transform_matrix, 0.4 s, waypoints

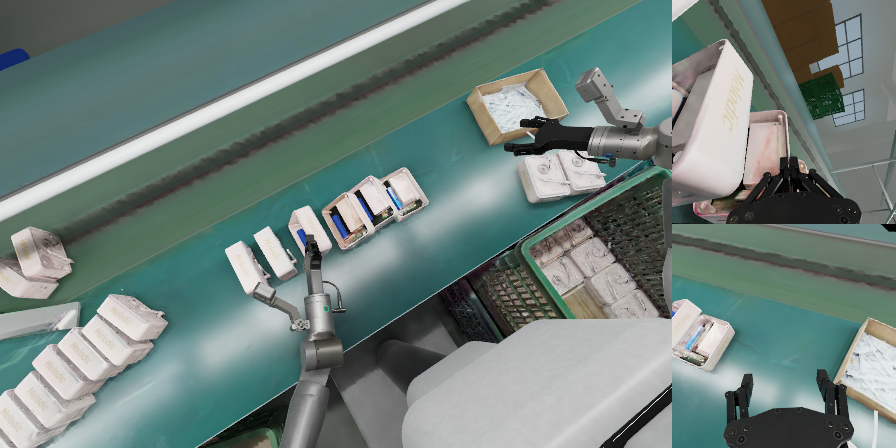R 355 -434 202, 73 31 -61, 37 -93 -3, 72. L 411 81 102, 92 -38 -14, 0 -33 94, 2. Camera 218 123 815, 26 -15 -95, -51 -86 0
right matrix: 0.575 0.373 0.728 0.355 0.205 -0.927 0.314 -0.434 0.792 -0.031 -0.610 0.202; gripper: 0.072
left matrix: 0.402 0.001 0.916 0.411 0.863 -0.334 -0.379 0.081 0.306 0.942 -0.135 0.102; gripper: 0.002

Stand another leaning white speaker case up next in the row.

left matrix: 0.385 0.005 0.923 0.411 0.917 -0.111 -0.382 0.107 0.100 0.994 -0.047 0.094; gripper: 0.000
